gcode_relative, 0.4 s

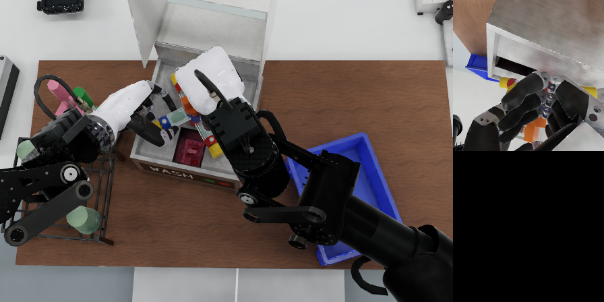R 449 80 201, 0 42 -91, 87 45 21, 36, tips -56 110 186, -63 170 204, -63 120 151, -83 124 141, -103 129 132. L 428 117 174, -1 -81 -58, 96 14 -22, 27, tips 36 115 188, 39 178 198, 43 127 147, 64 131 139, 85 135 132. Camera 159 4 976, 26 3 -96, 2 -100 -3

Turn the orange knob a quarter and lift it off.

T1 G91 G1 X1.0 Y-0.1 Z5.9 A0.0 B-0.1 C0.0 S30.2
T2 G91 G1 X0.0 Y0.0 Z0.0 A0.0 B0.0 C0.0 S0.0
